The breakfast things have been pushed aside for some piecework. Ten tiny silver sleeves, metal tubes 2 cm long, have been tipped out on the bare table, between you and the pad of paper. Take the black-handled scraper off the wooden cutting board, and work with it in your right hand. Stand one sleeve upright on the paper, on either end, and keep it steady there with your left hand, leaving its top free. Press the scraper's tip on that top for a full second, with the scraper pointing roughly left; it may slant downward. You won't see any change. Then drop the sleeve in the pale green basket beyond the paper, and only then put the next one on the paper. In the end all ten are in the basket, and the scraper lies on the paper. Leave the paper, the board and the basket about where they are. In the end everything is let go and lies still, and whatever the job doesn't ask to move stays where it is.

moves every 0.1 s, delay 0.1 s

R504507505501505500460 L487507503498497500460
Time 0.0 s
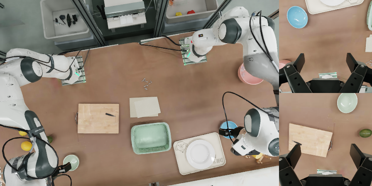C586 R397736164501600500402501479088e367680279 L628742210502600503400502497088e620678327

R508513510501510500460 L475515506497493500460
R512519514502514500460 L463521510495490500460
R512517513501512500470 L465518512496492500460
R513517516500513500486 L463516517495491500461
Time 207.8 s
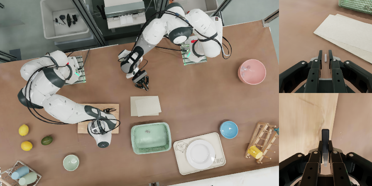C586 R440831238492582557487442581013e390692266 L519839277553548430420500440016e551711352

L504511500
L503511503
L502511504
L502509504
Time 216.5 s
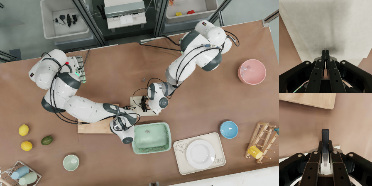C586 R477835242491582557487443581013e406706261 L504842248461592499503500400004e578699311

R498500501 L493505501
R498501501 L494505501
R498501501 L493505501
R498501501 L493505501
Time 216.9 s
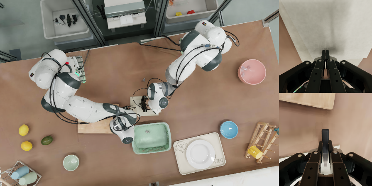C586 R476835243491582557487443581013e406706262 L504842248461592499503500400004e578699311

L493505501
L494505501
L493505501
L493505501
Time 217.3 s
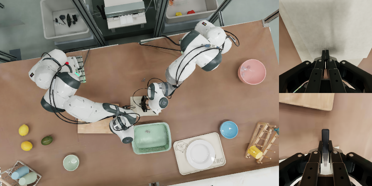C586 R476835243491582557488443581013e406706262 L504842248461592499503500400004e578699311

L493505501
L494505501
L494505501
L493505501
L494505501
L494505501
L494505501
L493505501
R509500502 L494506501
R518499504 L494508501
R527498506 L494508501
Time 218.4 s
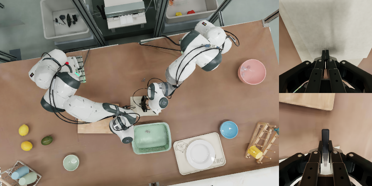C586 R476835243491582556487443581013e406706262 L504842248461592499503500400004e578699310

R534498507 L494508501
R531499505 L494508501
R529502504 L494508501
R527504503502502502490 L494508501
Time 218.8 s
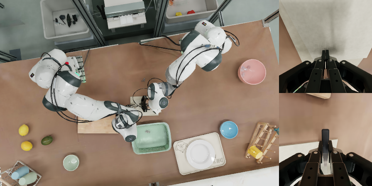C586 R482833245491583555486445582013e408706263 L504842248461592499503500400004e578699310

R525505502503502502490 L495508501
R523504502503502502490 L494507501
R520505503503501502490 L494507501
R518506504503501502490 L495508501
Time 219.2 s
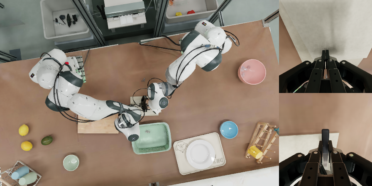C586 R487833245492584554486445582013e410708263 L504842248461592499503500400004e578699310

R514508504503501502490 L494507501
R511509504503501502490 L494507501
R508509503503501502490 L494508501
R508510503503501502490 L494507501
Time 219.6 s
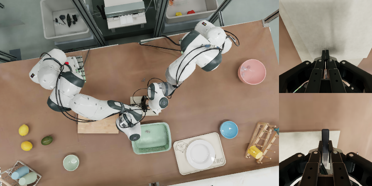C586 R488835246492583555486445582013e411709263 L504842248461592499503500400004e578699310

R508508502503501502490 L494507501
R509506501502501501490 L494507501
R510504501 L494507501
R510504500 L495507501
